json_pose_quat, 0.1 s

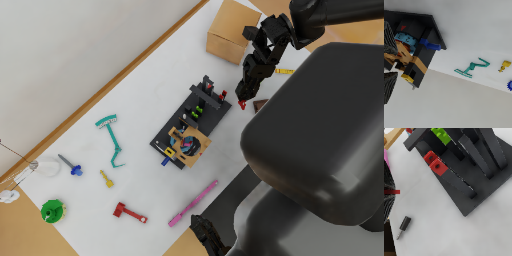R 218 -196 171, -19 52 -83, -58 -74 -33, 5. L 59 179 211, 90 -17 -41, 44 26 86, 24. Camera 140 119 1049, 14 -14 -98, -70 -71 0
{"right": {"position": [0.218, -0.196, 0.171], "rotation": [0.232, -0.918, 0.272, 0.173], "gripper": 0.005}, "left": {"position": [0.059, 0.179, 0.211], "rotation": [0.473, 0.545, 0.638, 0.271], "gripper": 0.024}}

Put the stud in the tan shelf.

{"right": {"position": [0.197, -0.132, 0.180], "rotation": [0.294, -0.896, 0.289, 0.163], "gripper": 0.000}, "left": {"position": [0.067, 0.180, 0.209], "rotation": [0.475, 0.542, 0.637, 0.274], "gripper": 0.022}}
